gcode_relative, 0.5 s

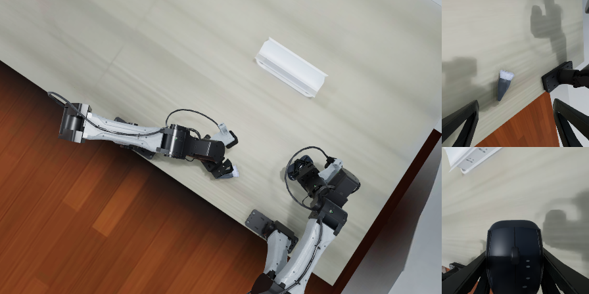R 241 -239 176, 36 44 -83, -14 -85 -51, 51. L 117 -12 163, 12 -57 -82, -27 -81 52, 90. Camera 105 -10 1157, 4 3 -100, 56 -83 0

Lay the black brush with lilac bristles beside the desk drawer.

T1 G91 G1 X-38.4 Y-80.5 Z-83.3 A-22.1 B12.8 C10.1 S10.5
T2 G91 G1 X-34.7 Y-37.1 Z-46.6 A23.6 B5.2 C-15.2 S84.5
